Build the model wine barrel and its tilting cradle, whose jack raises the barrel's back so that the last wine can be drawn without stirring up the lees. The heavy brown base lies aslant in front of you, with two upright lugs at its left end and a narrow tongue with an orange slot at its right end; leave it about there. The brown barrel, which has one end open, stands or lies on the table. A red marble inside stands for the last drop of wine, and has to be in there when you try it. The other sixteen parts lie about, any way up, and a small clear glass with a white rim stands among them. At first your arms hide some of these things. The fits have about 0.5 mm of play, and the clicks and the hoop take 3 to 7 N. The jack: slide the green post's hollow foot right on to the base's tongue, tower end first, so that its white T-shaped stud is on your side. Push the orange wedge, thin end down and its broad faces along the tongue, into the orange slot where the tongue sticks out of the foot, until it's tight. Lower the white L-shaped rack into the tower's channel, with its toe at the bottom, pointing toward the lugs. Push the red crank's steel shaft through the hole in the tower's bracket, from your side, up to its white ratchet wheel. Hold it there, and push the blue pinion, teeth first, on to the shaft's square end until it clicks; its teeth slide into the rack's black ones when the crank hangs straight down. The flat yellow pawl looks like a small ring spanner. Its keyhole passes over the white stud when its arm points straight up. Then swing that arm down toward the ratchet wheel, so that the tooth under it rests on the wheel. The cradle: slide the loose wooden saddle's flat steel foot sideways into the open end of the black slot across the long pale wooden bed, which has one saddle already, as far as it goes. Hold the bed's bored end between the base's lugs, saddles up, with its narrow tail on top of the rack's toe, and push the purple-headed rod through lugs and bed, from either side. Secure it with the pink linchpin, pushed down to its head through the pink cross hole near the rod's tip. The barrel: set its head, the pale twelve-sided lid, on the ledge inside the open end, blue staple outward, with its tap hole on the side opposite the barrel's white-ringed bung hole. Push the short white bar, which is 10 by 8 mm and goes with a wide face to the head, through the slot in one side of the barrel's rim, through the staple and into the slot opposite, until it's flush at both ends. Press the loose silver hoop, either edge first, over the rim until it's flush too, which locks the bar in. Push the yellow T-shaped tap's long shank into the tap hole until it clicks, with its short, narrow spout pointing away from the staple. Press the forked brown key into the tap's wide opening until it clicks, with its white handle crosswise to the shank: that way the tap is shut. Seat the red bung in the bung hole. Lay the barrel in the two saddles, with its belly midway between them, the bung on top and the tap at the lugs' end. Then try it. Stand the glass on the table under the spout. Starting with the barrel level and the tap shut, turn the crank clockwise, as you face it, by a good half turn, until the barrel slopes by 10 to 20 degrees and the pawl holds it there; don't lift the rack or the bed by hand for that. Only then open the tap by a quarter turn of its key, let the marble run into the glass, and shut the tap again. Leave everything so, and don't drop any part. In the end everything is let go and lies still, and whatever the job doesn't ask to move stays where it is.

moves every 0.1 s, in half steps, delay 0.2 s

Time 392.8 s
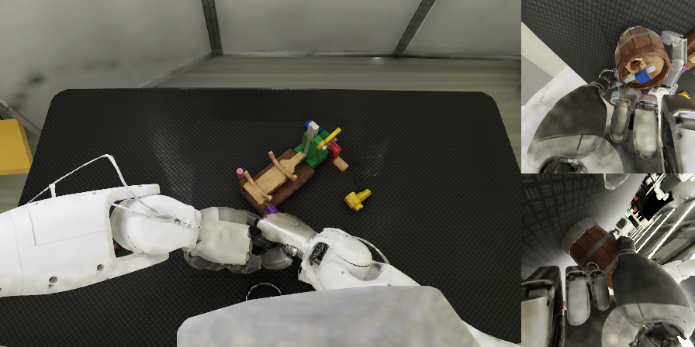C565 R489681291416550480522500403082e598647227 L490667281502600501596498527007e407573249

L498500502498498502509
L498498504500500502508
L498496502
L498498498
L501500494
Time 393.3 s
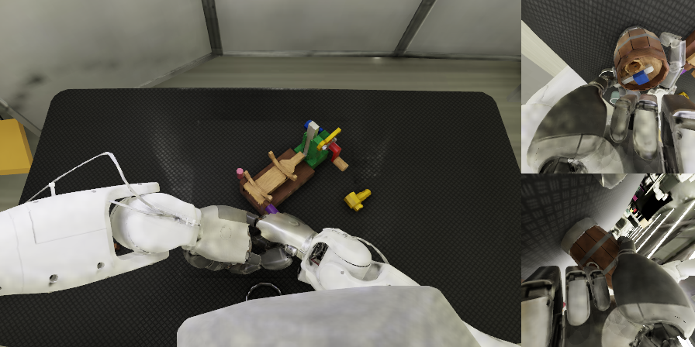C565 R489680291416550480523500403082e598647227 L490666281502600501596498528014e407573249

L503502494
L503502494
L501502492
L501502492
